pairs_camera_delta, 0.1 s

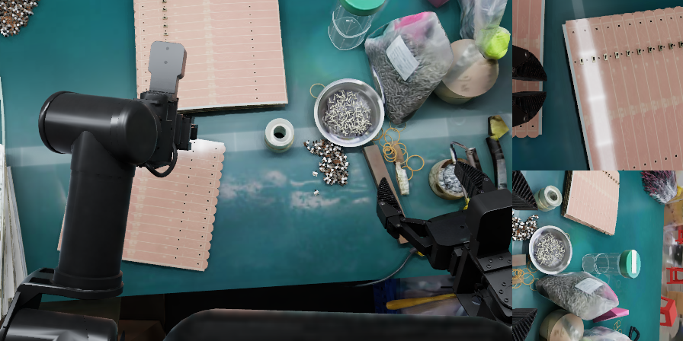R 237 0 759, -19 -68 71, 97 -22 5, 105. L -137 -74 936, 3 -8 100, 99 13 -2, 12. Camera 979, 0 -16 -99

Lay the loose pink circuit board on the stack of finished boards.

L: position x=+7 y=-7 z=+13 rotation rx=-3.0 ry=-0.1 rz=+0.5 grip=-12
